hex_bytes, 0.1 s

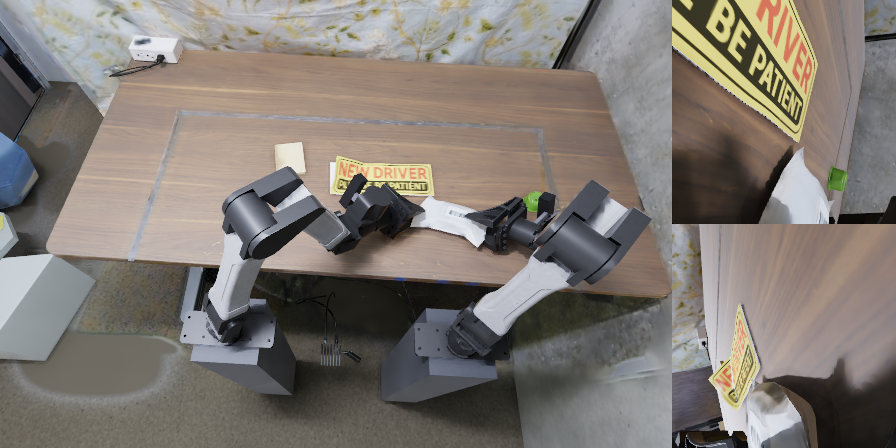R 335 819 432, -60 44 67, 28 90 -34, 47. L 205 819 452, 69 44 57, 37 -90 25, 46. Camera 850, 1 88 47, 100 -1 0

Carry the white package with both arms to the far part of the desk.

8068018028008008005AE800800800800800800593
